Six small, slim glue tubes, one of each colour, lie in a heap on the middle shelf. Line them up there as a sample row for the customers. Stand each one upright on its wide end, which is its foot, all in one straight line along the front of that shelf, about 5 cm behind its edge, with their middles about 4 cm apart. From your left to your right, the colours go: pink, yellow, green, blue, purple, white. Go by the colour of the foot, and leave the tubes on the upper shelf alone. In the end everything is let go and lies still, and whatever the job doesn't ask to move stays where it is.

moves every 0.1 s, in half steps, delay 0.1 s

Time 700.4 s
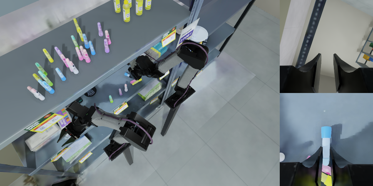C561 R479734411425555536543499590014 L403705291431556454571538441024

R490476504
R489476506
R490478504
R493486502
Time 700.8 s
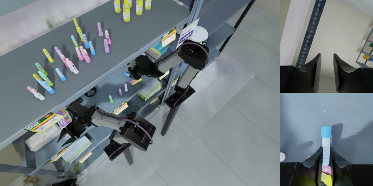C561 R479733411425555536543499590014 L403705291431556454571538441024

R499494499
hold
hold
hold
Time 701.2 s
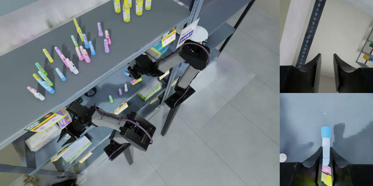C561 R479732411425555536543499590014 L403705291431556454571538441024

hold
R497500497510490493490
R497500494519482483490
R491498492526474475490
R490496487532470473490
